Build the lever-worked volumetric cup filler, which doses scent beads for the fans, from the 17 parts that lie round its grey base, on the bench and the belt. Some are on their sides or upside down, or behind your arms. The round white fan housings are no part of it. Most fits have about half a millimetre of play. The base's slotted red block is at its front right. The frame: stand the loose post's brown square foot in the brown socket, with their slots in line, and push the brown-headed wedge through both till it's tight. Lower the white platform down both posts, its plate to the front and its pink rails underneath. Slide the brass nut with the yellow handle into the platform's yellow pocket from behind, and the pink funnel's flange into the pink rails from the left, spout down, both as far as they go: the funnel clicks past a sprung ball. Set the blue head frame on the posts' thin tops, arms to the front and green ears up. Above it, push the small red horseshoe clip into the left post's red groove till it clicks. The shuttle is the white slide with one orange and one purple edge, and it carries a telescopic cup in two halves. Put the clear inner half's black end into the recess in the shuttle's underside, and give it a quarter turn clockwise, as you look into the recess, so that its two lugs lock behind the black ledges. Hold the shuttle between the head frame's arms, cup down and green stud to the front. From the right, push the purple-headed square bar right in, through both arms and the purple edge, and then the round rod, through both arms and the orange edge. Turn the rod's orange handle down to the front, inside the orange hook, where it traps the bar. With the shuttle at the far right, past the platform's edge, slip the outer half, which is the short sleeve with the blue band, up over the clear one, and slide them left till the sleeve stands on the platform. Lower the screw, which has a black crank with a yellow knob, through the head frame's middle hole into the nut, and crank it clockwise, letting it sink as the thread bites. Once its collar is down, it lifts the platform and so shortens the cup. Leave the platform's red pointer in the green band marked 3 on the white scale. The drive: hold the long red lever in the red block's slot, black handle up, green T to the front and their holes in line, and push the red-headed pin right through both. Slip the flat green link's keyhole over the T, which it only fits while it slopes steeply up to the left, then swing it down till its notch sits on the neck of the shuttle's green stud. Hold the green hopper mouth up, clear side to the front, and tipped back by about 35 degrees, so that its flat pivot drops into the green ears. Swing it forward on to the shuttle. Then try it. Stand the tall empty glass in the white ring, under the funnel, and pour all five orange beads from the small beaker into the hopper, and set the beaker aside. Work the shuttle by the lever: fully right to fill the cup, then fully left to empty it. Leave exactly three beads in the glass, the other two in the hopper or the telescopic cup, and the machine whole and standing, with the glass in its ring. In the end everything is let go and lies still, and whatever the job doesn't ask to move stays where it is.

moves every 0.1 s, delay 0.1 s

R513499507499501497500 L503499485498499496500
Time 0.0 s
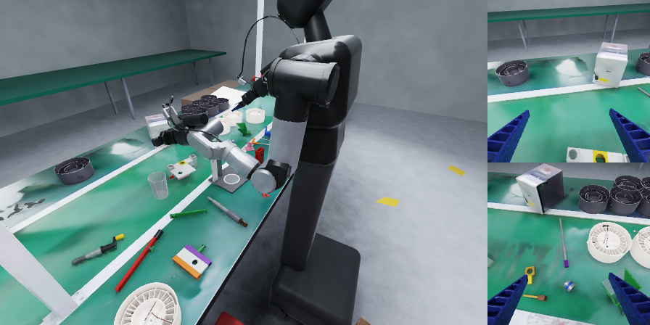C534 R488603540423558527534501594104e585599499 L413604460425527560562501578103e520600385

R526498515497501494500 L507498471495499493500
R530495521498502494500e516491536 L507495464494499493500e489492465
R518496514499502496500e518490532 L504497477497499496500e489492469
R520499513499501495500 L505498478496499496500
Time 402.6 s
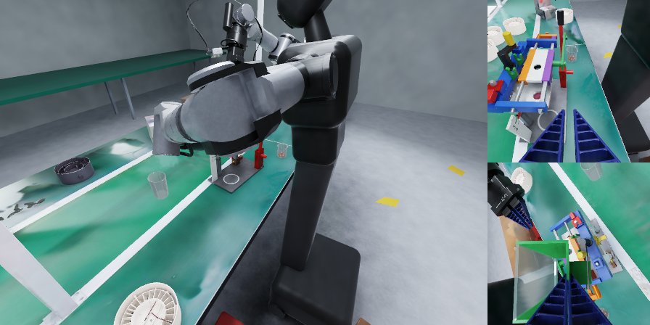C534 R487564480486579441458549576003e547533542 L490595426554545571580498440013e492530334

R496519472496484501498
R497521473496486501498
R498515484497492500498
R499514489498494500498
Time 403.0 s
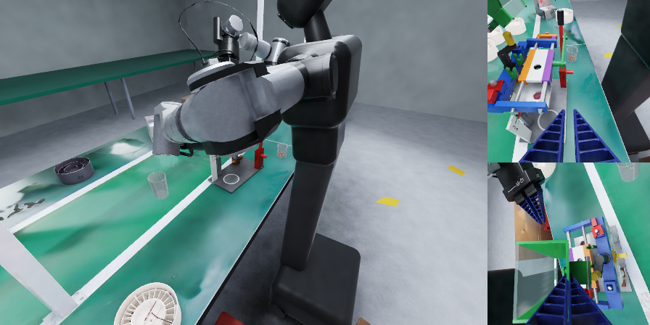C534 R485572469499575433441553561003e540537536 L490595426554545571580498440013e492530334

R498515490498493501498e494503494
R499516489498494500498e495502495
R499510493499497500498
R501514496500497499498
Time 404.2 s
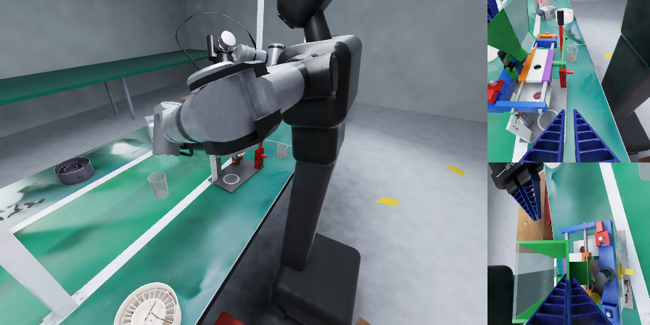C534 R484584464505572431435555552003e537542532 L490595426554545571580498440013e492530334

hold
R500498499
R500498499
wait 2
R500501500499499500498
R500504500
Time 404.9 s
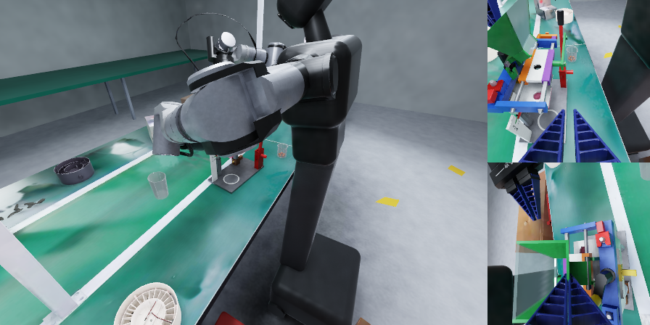C534 R484584464505573431434554552003e537541532 L490595426554545571580498440013e492530334

R500506500
R501506500
R500506500
R500506499
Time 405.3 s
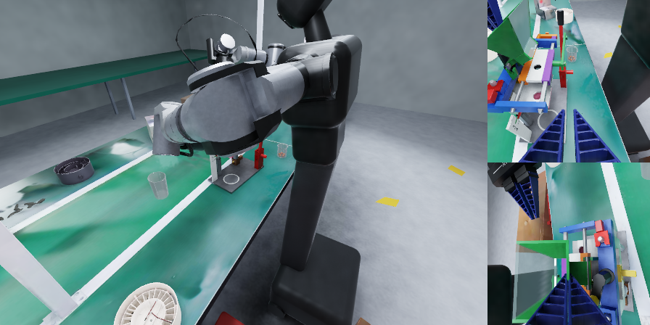C534 R484585464505572431434554552003e537542532 L490595426554545571580498440013e492530334

R500506499
R500506500
R500506501
R500505500
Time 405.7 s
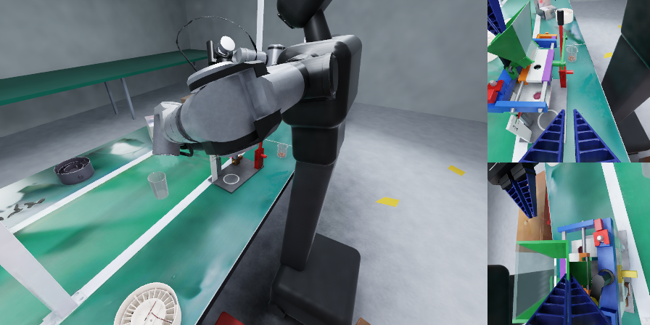C534 R484587464506572431434555551003e537543532 L490595426554545571580498440013e492530334

R500505500
R500506500
R500504500
R500502500
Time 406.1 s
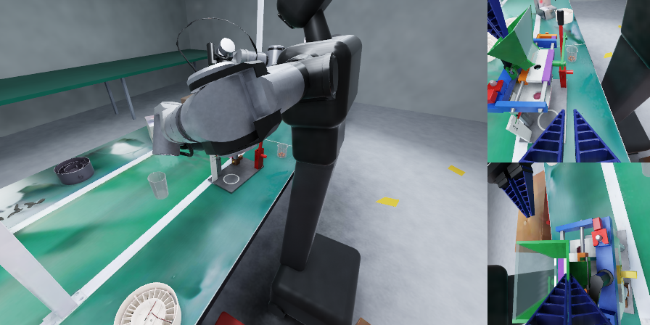C534 R484589464506572431434555551003e538544533 L490595426554545571580498440013e492530334

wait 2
R502502499503500506498
R504502497507500511498
R506502497509500513498
R506503497509500513498
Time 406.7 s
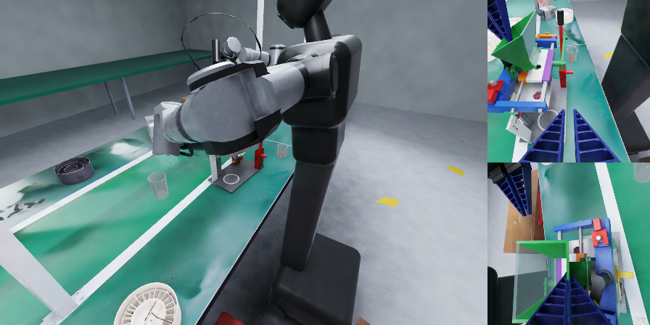C534 R485589463498576436429544555003e540543535 L490595426554545571580498440013e492530334

R506503497509500512498
R505503497510500512498
R503503498506499507498
R503503499505499506498
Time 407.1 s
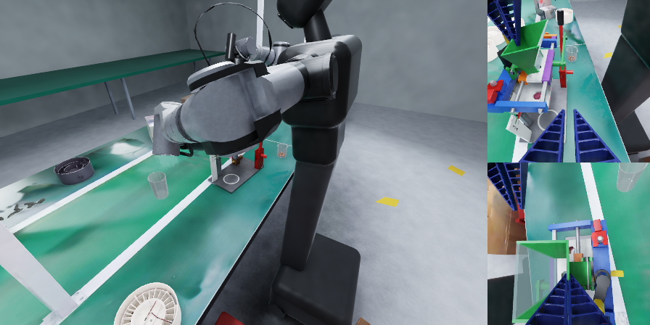C534 R487590461484583446423524559003e544540539 L490595426554545571580498440013e492530334

R503503499507500509498
R504503499506500508498
R503503499506500508498e501502501
R503504498507500509498e500502499
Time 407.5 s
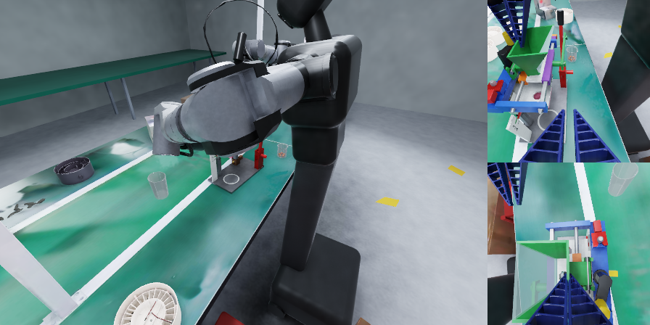C534 R488591460475584453422511561003e545539540 L490595426554545571580498440013e492530334

R503503499506500507498
R502502500503499503498
hold
hold
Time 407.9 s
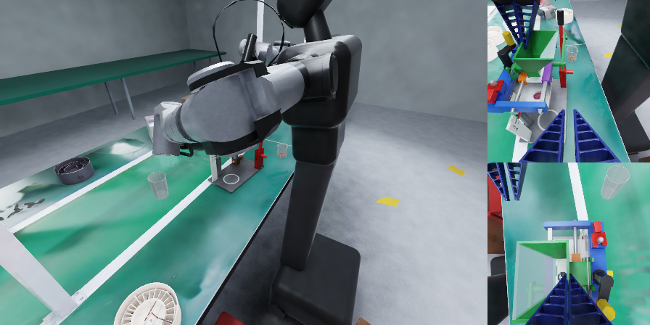C534 R489592460468585458421501561003e545539540 L490595426554545571580498440013e492530334

hold
R500501501501501500514
R500501501501501500510
R501500501500500500506
hold
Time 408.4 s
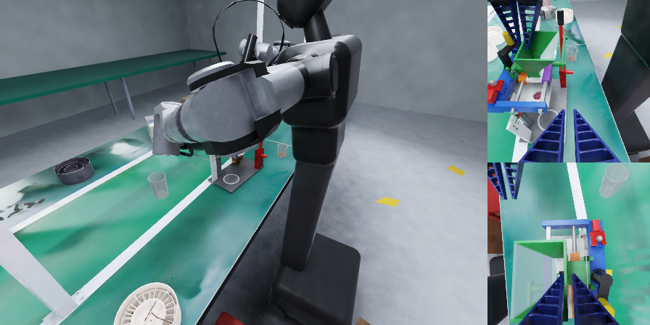C534 R489592460468585459421500562013e545539540 L490595426554545571580498440013e492530334

hold
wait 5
R502494503 L485502504502495501500
R504488506 L471505508505490503500
R504486507 L469506508506489503500
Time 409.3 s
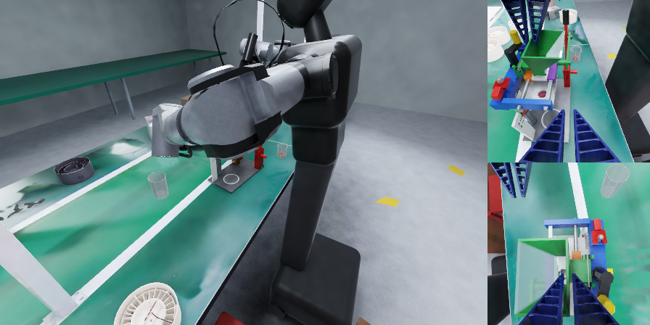C534 R491590461468585458421501562013e546538541 L484596428548544576584502446013e493533334

R504486506 L469506507505489502518
R505485507 L465506506505487502518
R504486507 L469505506505489502509
R501492503 L469507504504489501519
